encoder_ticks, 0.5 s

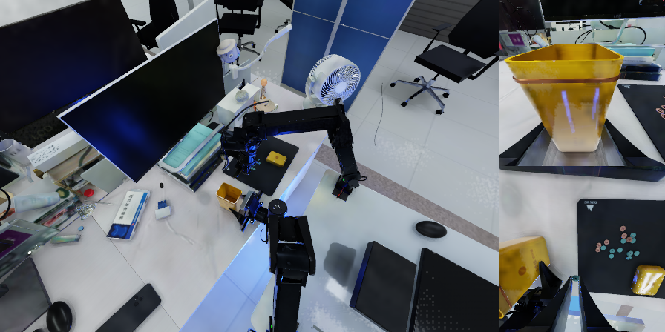R joints 31 119 111 -73 -1 28, 367 -73 100, 7 7 -100, 7 -100 -7, 10. L joints -59 127 43 72 -64 -12, 342 41 38, 98 11 -15, 11 -99 0, 58. Camera 153 222 735, 29 -44 -85, -83 -55 0
2402,3405,3305,1215,2032,2367,10,1382,3493,2542,2862,1320,1917,58

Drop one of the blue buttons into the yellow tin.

2512,3425,3417,1242,2042,2480,1,1383,3502,2540,2860,1331,1922,18
